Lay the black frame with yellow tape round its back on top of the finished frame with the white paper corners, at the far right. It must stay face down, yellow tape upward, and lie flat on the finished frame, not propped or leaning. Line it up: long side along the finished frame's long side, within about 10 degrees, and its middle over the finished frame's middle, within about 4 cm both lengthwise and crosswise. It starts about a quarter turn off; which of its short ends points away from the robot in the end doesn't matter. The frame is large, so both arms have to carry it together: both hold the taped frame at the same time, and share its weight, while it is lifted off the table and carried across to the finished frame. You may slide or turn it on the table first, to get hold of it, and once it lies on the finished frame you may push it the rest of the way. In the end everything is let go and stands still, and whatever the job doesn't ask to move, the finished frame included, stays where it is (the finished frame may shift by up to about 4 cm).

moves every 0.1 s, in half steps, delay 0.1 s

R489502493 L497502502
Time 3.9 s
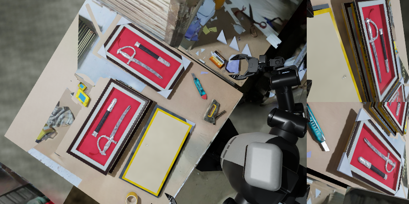C588 R619778313420560509512501599093e699757230 L512774123449555566580500560092e624759098

R475504485 L494504506499498498500
R442512464497500499500 L486512512498496497500
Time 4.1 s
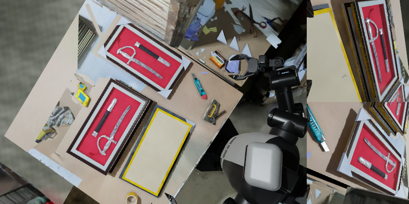C588 R617778312420560509512501599093e698757230 L511775123449556566579500561092e623759098

R419516448495498499500e505496509 L480514521496496498500e490490476
R393516431495496499500e503498521 L473520529495494496500e481490472
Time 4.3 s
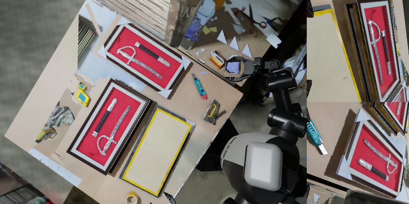C588 R609780307421560509513503599093e698757230 L509776125448557564577500563092e622758097

R388524422494496494500 L472528532493494492500
R377522416494494497500 L463532544492492491500
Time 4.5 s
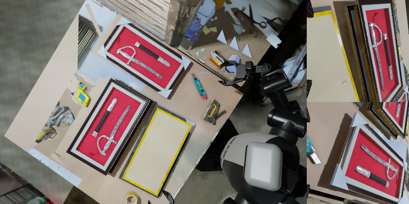C588 R601783302422562508514505599093e697758232 L507779127448559561576500565092e620758095

R374516418493494500500 L455532549492492491500
R373516417493496500500 L454532557492492491500
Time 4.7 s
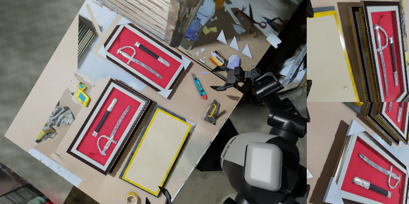C588 R589786295423564506514507599093e693761235 L502783130448563557573499568092e615759094

R373516417494496501500 L451536554492490491500
R373514417494494501500e416532530 L453536558494490490500
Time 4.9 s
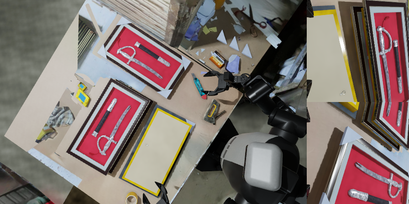C588 R574789285424565504513509599093e684765239 L496787136447568551569498572092e606761095

R377518419493496500500e406530525 L452536556494490490500
R376518422495496499500 L451536554492490491500
